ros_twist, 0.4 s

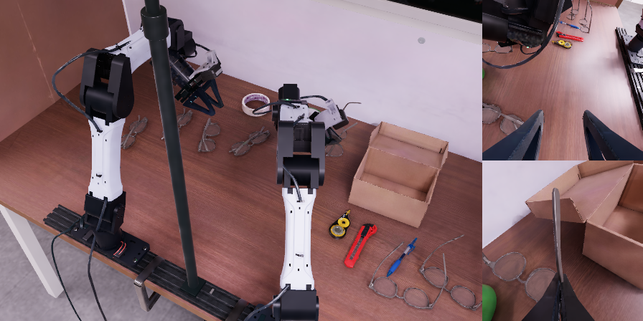R 533 -119 110, 59 -61 -53, -76 -64 -12, 3. L 349 154 246, -1 -81 -59, -98 -10 16, 39. Camera -430 -374 1021, 60 35 -72, 50 -87 0

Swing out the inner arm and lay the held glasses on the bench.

right_twist: {linear: {x: 0.000, y: -0.002, z: 0.001}, angular: {x: 0.00, y: 0.00, z: 0.00}}
right_gripper: {position: 0.000}
left_twist: {linear: {x: 0.000, y: 0.000, z: 0.000}, angular: {x: 0.00, y: 0.00, z: 0.00}}
left_gripper: {position: 0.040}
